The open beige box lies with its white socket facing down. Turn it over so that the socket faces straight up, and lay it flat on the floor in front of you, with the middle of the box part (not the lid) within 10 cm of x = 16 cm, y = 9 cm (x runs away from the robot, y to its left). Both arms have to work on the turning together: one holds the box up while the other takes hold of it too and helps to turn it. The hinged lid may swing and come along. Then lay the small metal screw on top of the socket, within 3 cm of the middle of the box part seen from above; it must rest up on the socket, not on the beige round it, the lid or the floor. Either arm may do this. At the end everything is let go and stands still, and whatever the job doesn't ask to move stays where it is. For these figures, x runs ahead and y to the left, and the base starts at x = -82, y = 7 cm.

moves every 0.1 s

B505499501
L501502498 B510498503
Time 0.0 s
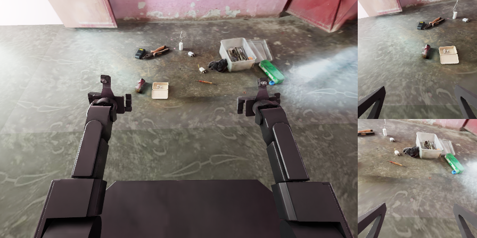C560 R574630350507553585599483502099e582606233 L436628352488553584599514505099e432606234

L501502498 B515497505
B519496505
B520495506
B521495506
B520495506
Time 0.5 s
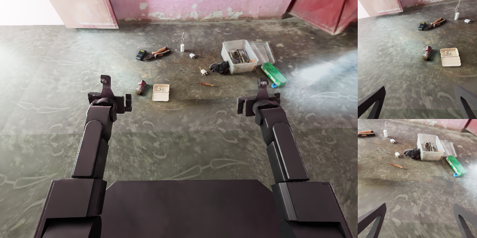C561 R569632352507553585599483502099e576608234 L430631353488553584599514505099e427608236

B521495506
B521495506
B521495506
B521495506
B520495506
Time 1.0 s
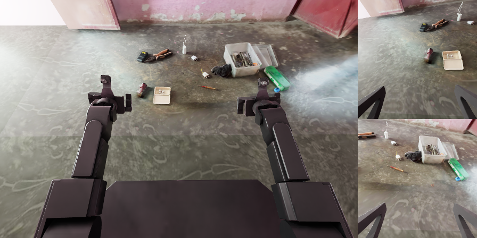C560 R574629352507553584599483502099e581605234 L435627354489553584599514504099e431605236

B520495506
B520496506
B520496507
B521496506
B521495506
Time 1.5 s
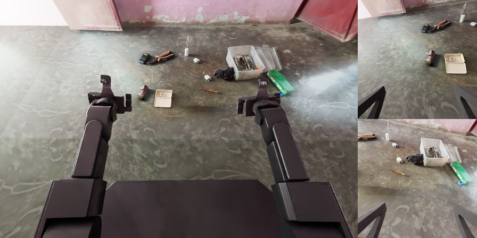C560 R572630350508553584599483501099e579606232 L433629353489553584599514504099e429606235

B521495506
B521495506
B521495506
B520495507
B520495507
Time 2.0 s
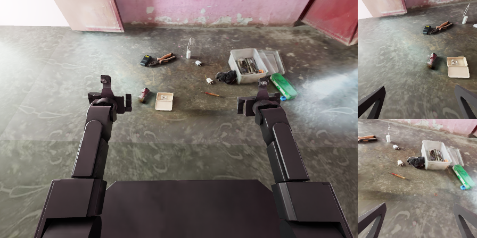C560 R572631350507553585599483502099e580607232 L433629351488553584599514505099e430607233

B520495506
B520495506
B521495506
B521495506
B521495506
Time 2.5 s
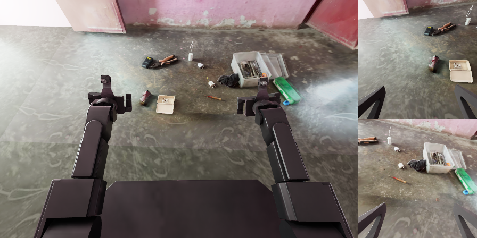C561 R570629351508553584599483501099e577605233 L431627353489553584599514504099e427605236

B521495506
B520495506
B520495506
B520495506
B520495506
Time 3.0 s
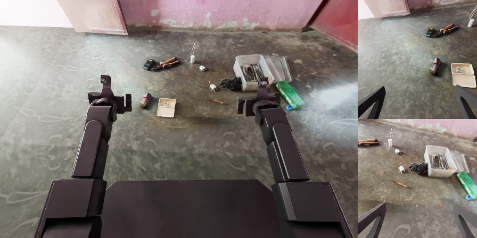C560 R573635347507553585599483502099e581611229 L435633349488553584599514505099e431611231

B521495507
B521495507
B521495506
B521495506
B520495506
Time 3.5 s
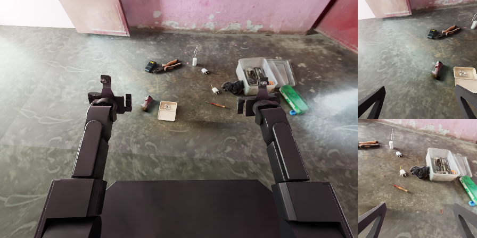C561 R571631348507553585599483502099e579607230 L433629350488553584599514505099e429607232

B520495506
B520495506
B520495506
B521495506
B521495506
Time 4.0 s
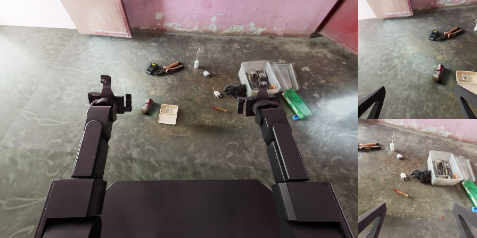C560 R572630351507553585599483503099e581606233 L434628352488553584599514505099e431606234

B521495506
B521495507
B520495507
B520495506
B520495506
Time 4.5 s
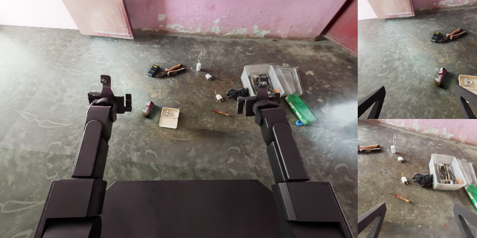C560 R572629352507553585599483503099e581605234 L434627353488553584599514505099e431605235

B520495506
B520495506
B521495506
B521495506
B521495506
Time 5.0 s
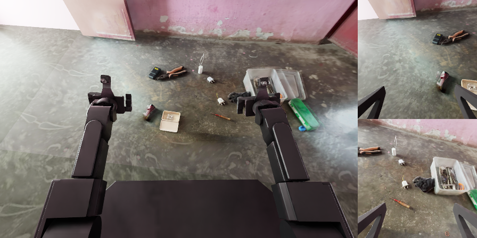C560 R577627350506553585599483504099e587603232 L438625349487553584599514507099e437603231

B521495507
B520495506
B520495506
B520495506
B520495506
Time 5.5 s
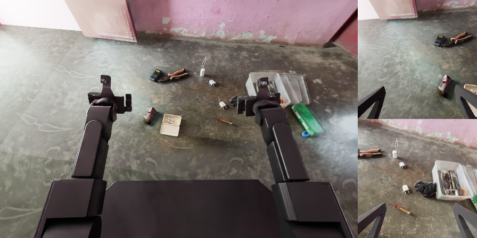C560 R570636350507553585599483502099e578612232 L431634352488553584599514505099e428612234

B520495506
B521495507
B521495507
B521495506
B521495506
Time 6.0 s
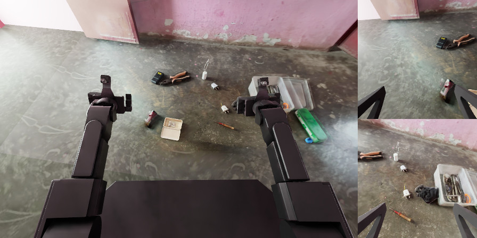C560 R577631353507553585599483502099e585607235 L438629354488553584599514505099e435607236

B520495506
B520495506
B520495506
B520495506
B520495506
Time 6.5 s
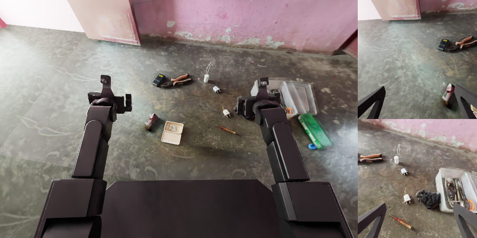C561 R570631350507553585599483502099e578607232 L432629352488553584599514505099e428607234

B520495506
B520495506
B521495506
B521495507
B521495507
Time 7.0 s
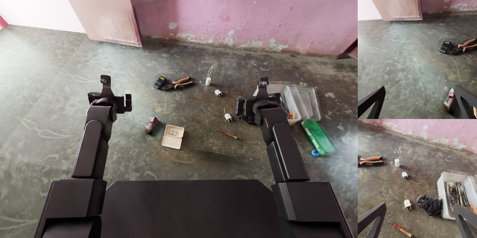C560 R571635351508553584599483501099e578611234 L432633354489553584599514504099e428611236

B521495506
B520495506
B520495506
B520496506
B520496506
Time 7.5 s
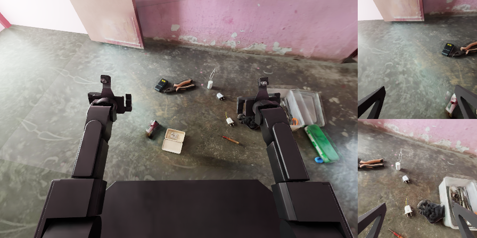C561 R573632349508553584599483502099e581608231 L435630351489553584599514504099e431608233

B520496506
B521496506
B521496506
B521496506
B521496507
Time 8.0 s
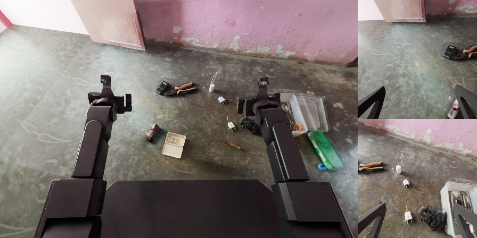C560 R572629351507553585599483502099e580605233 L433628352488553584599514505099e430605234

B521497506
B521497506
B521497506
B521497506
B521497507
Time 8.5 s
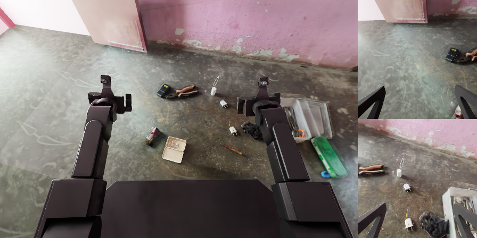C560 R572631352507553585599483502099e580607234 L433629353488553584599514505099e430607235

B521497507
B521497506
B520497506
B520496506
B516497504
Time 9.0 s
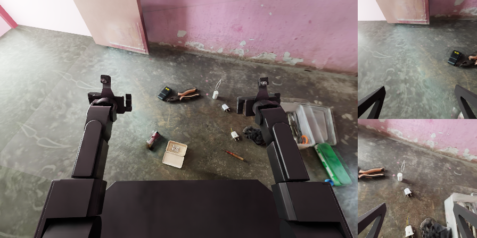C561 R574630349507553584599483502099e582606231 L436628351489553584599514504099e432606233

B511498503
B506500501
hold
hold
R500506500e500507500 L500506500e500507500
R500513500e500514500 L500513500e500514500
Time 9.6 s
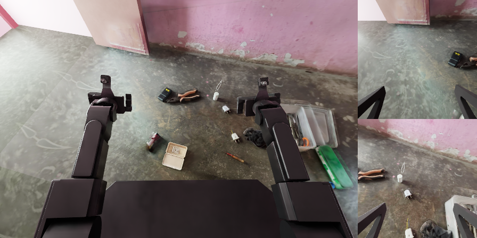C560 R572630348507553584599483502099e579606230 L433628350489553584599514504099e429606232

R500520500e500520500 L500520500e500520500
R500526500e500526500 L500527500e500526500
R500530500e500531500 L500531500e500531500
R500534500e500535500 L500534500e500535500
R500532500e500532500 L500532500e500532500
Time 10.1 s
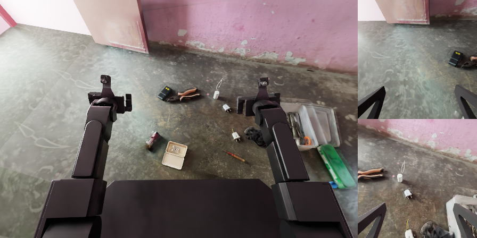C560 R576632348507552585599483502099e584608230 L437630350489552585599514505099e434607232

R500530499e501530500 L499530499e500530500
R500525500e501528500 L500526499e500528500
R500522500e501526500 L500524499e500526500
R500521500e500524500 L500522500e500524500
R499519500e500522500 L500520500e500522500
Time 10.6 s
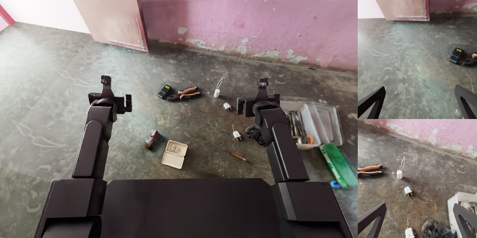C560 R572636348507554584599483502099e580611231 L433633350488553584599515504099e430610232

R499516501e500520500 L500518500e500520500
R500514501e500518500 L500516500e500518500
R499512501e500516500 L500514501e500516500
R499511500e500514500 L500512501e500514500
R499509500e500512500 L500510500e500512500
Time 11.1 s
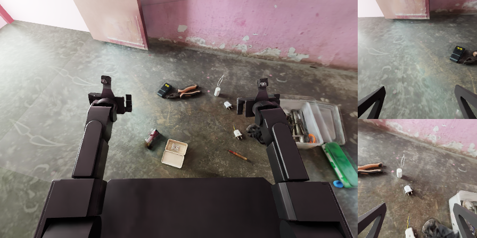C559 R575630352508554584599483502099e582605235 L436628354489553584599515504099e433605237

R499506501e500510500 L500509500e500510500
R499504501e500508500 L500506500e500508500
R500503500e500507500 L500505500e500507500
R500502500e501507500 L500504500e500507500
R500503501e500507500 L500505500e500507500
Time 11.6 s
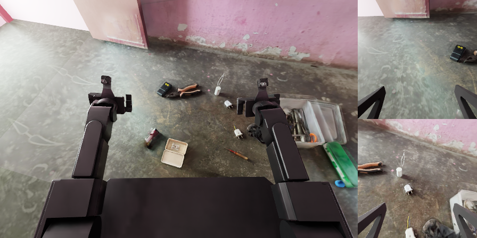C559 R575630352507554584599483502099e582605235 L436628354489553584599515504099e433605237

R499503500e500507500 L500505500e500507500
R500502500e501507500 L500504500e500507500
R500502500e501506500 L500504500e500506500
Re500504500 L500503500e500505500
Re500504500 Le500504500
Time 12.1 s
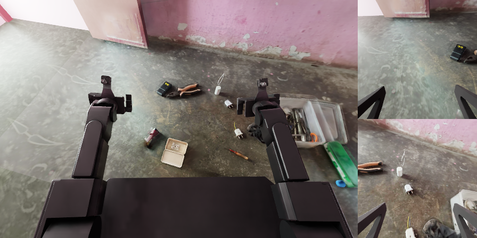C561 R573632349507554584599483502099e580607231 L434630351489553584599515504099e430607233

Re501503500 Le500503500
Re500503500 Le500503500
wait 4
R498500499499500500476 L506505497496501500460
R496500498498500501476 L513508493493502499460
R491499496496499501487 L528515487486504499460
R486499494495498502500 L541520483481506498460
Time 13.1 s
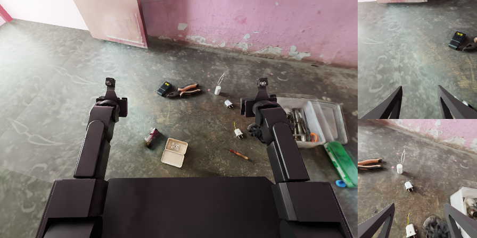C561 R572632348508557582599483503074e580607231 L438635346490566574599515500042e432607234

R481498492494497502500 L553523480479508497475
R476499489492497503500 L554525478476508497490
R473499488491497504500 L554528478475508497500
R472499487490496504500 L553528482475508497500
R470499486489496504500 L550536481473508498500
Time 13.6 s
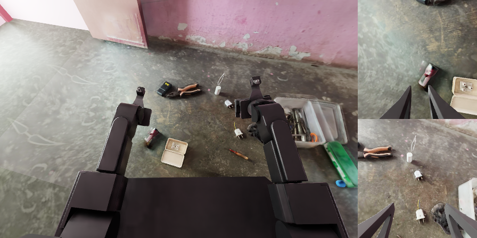C561 R565632343503569572599487508074e578607232 L459648335500590543599508485024e440608238

R470497486489496504500 L549541479472508498500
R466496486488496504500 L545544480473508497500
R465495486488495504500 L540544481474507497500
R465494488489495505500 L527542485481505499500
R468491491490496504500 L520539489489503499500e504494523
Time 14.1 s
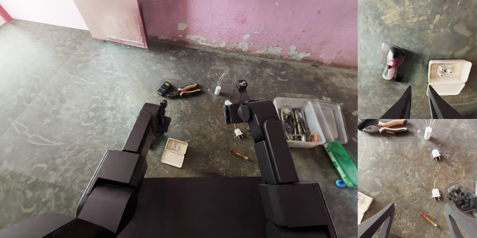C561 R552633332496587549599496516074e573608233 L479668327507600502596494474024e449606252

R475490497493497503500 L512531490494502500500e499496515
R479490500496497503500 L501523493496503502500
R487493502 L496512498
R491495504 L496504501
R493495505 L497501502
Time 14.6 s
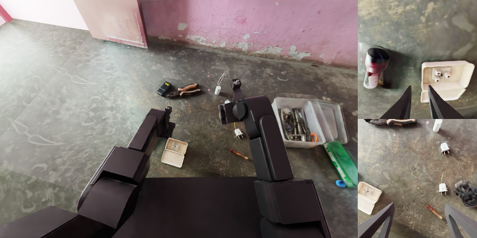C561 R547632330493590543598499518074e570609235 L482675324507600497596492472024e450605255

R493495505 L497501502
R493495505 L497501502
R493495505 L497501502
R495497503 L497501502
R497499501 L497501500
L497501500
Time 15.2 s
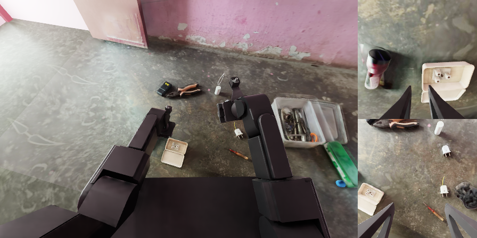C561 R546631331492590544598500519074e570609236 L482675325507600497596493472024e450604256

L497501500
L497501500
L498501500
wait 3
L503502495
L505502490499500501500
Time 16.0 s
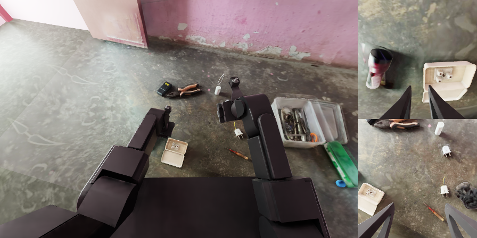C561 R545631331492589544598500519074e570609236 L481675325506600497596493472024e449604256

L507512487497501501500
L510520487496503501500
L508526488496502501500
L509526490496501500500
L511517498e505495515
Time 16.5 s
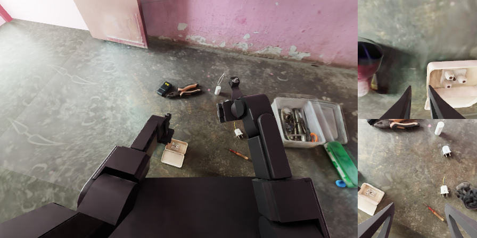C561 R545631331492589544598500519074e570609236 L480684321504600493596494472024e450604257

L513512500e504495515
L510512496
L500500500500500500500 B500500500
L500500500500500500500
L506494514507500498500
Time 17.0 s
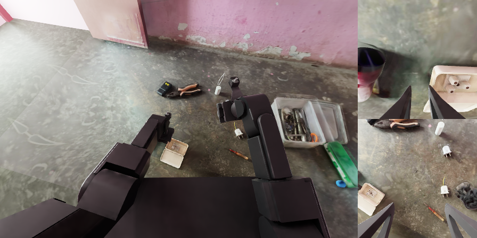C561 R545631331492589544598500519074e569609236 L480685322504600494596494471024e450603260

L502498505
L502499502
L502499502
L502496502
L502494502
L506491500501503499500
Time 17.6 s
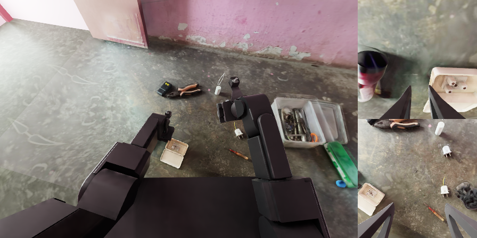C561 R545631331492589544598500519074e569609236 L480683324504600495595494471024e450603260

L508489498500506499500
L510492497500507500500
L510498493499507500500
L508503491498505500500
L506505494499503500500
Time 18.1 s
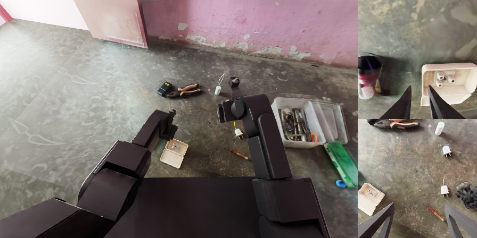C561 R545631331492589544598500519075e569609236 L484679324504600494592494462024e450603260

L505505494e497499503
L504503495e497500502
L498504496
L497504497
L498504497
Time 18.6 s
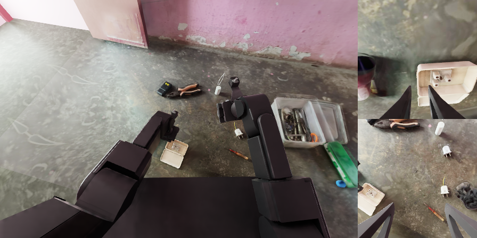C561 R545631331492589544598500519075e569609236 L485680322504600493591494460024e449602260

L499503498
L499502499
L499502499
hold
L499502499
L499503498
L498507497
L498510496
L497513496
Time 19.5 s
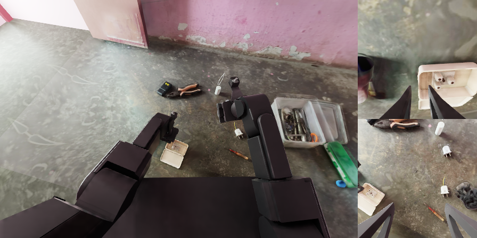C561 R545631331492589544598500519075e569609236 L485683321505600494592493461024e449602261

L498513497
L499512496
L502508500
L504504504e501495512
L505501504e501495511
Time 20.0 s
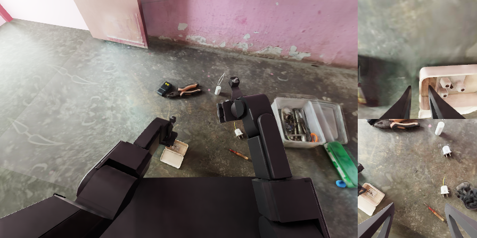C561 R545631331492589544598500519075e569609236 L484688319505600492592492462024e449602262

L502500503500503501500
L499501502
L499500502
L501498503
L501498504
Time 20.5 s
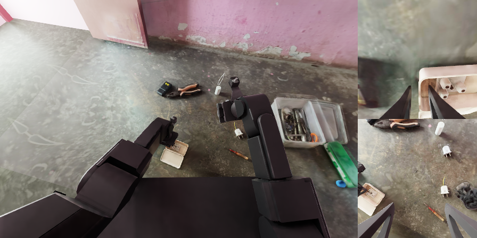C561 R545631331492589544598500519075e569609236 L484688319504600491592492461024e449601263

L501498504
L501499503
hold
hold
hold
L500500500500500500476
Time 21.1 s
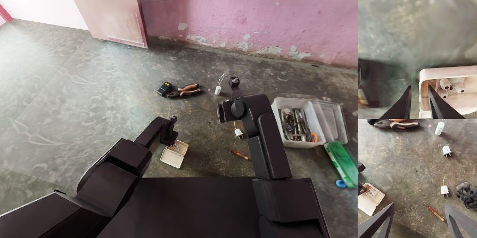C561 R545631331492589544598500519075e569609236 L484688320504600492592493460024e449601264

L500500500500500500476
L500501500500500500488
hold
hold
hold
L500495500
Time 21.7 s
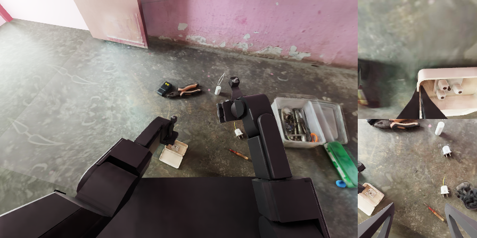C561 R545631331492589544598500519075e569609236 L484688320504600491591493460001e449601263

L500489500
L501475502502499498499
L503466501503499497499
L506456499506497492499
L507446503508496489499
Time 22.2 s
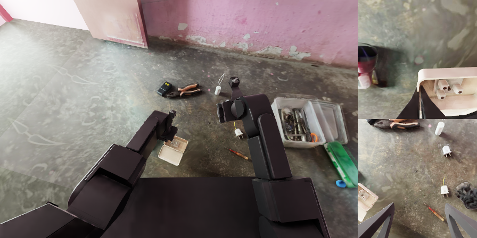C561 R545631331492589544598500519075e569609236 L484673320508599493592490462001e444603257

L505445506510496489499e481507476
L505449506509496490499e483504483
L501470503506499495499
L505489500503500497499
L503500496
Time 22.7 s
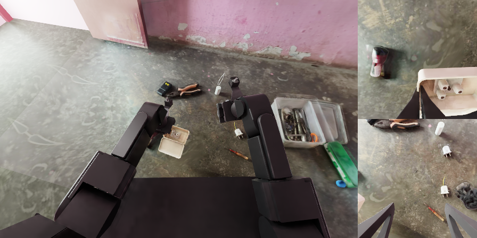C561 R545631331492589544598500519075e569609236 L485657322518598503592484464001e439605251

L502501496
L503501496
L503501497
L502501498
L502500499
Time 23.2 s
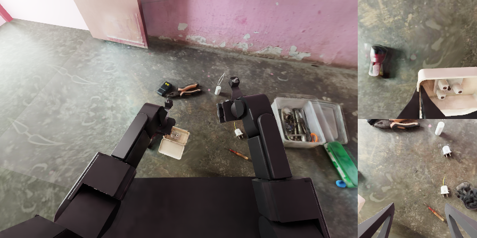C561 R545631331492589544598500519075e569609236 L485658321518598503592484464001e439605250

L502500500
hold
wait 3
R499499500502499502500 L501498500500499498499
R497497500504497504500 L501496500499499497499
R494495497506493509500 L501490500499498495499
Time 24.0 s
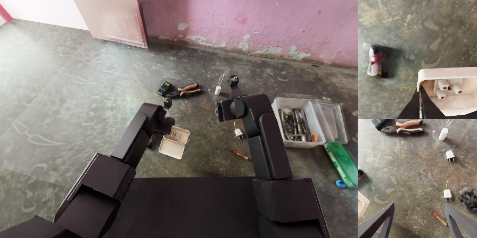C561 R542628332484586548597505524075e570608235 L485656321521598502592481466001e439605249

R494495495508491512500 L501486501498497493499
R499497491510489513500 L501480501498496491499e489498501
R497499487511487515500 L501477502498496489499e486497502
R497499487511487515500 L496475503499497491499
R495499489511486516500 L496475504499496490499
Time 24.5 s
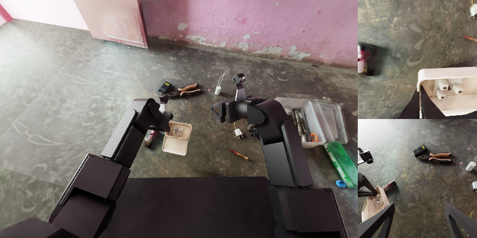C561 R533618332446561559583524551075e578607230 L488646320540592499588461473001e436605249

R496502490510486516500 L499473505499495489499
R497508489508486516500 L499474503498495489499e482495504
R497508490508486516500 L502474502497495488499e479494506
R496507492509486516500 L496476503499497492499
R494505495509486516500 L502472505499496488499
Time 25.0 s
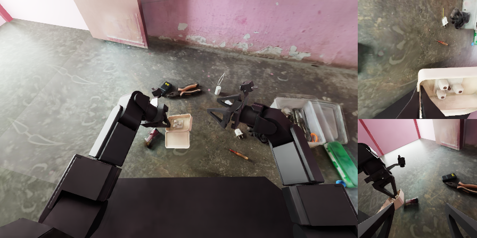C561 R526612327416523549554530579075e586604232 L489635320559581497579441484001e431604248

R492500498510486517500 L504470506499495487499e489496504
R492499499510486517500 L507470504498495487499e487495506
R493503499509486516500 L502473503499497491499
R491502500509486517500 L503469507499495488499
R489498502510486518500 L506467508498494486499e494498504
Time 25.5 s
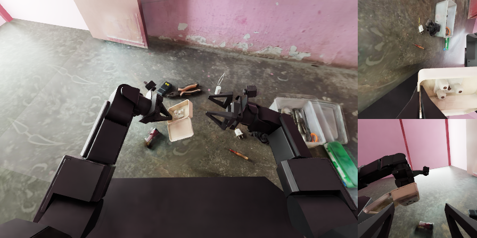C561 R521607323403486521518519596075e587601246 L493621320578563499563422497001e429603247

R485492503510487521500e493490544 L511467505498495485499e494497505
R486484506509488524500e523472553 L509470503499496489499
R489498492511483511500 L504472505499496490499
R496506493509486506500 L505474505500496489499e494498504
R495507496504491505500 L509481503500498492499e490495507
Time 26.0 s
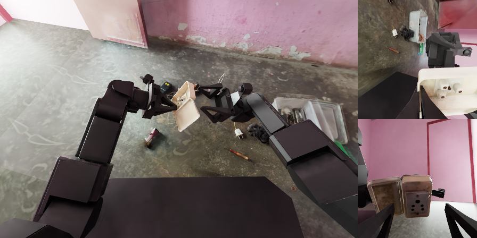C561 R514598324413451495494501600075e588592268 L498608321590543503543410506001e428603248

R494509496501493502500 L504490501
R500509499e505490513 L498494504
R501509500e505493507 L500494503e492496507
R506510500498500497500 L499498502e492497505
R509509502498502497500 L497499503
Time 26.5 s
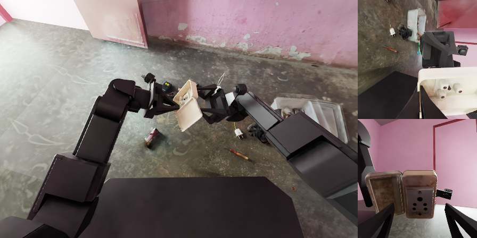C561 R511598322415449489488499599075e588588273 L499606321590543503543410505001e426602249

R508508502 L497498504
R508507502 L498498504
R506506501 L498499502
R503505500
R501503500
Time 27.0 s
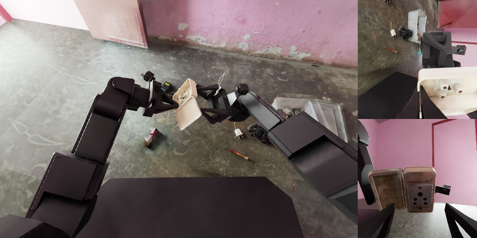C561 R513599323414451491490500599075e589588273 L498606322590544503544410504001e425601250

R501503500
R501502499
R500502499
hold
R500502499
R500502499
R499502499
R499502499
hold
R500502499
hold
R491499499501500502500
R484496499502501503500
R476492498502501503500
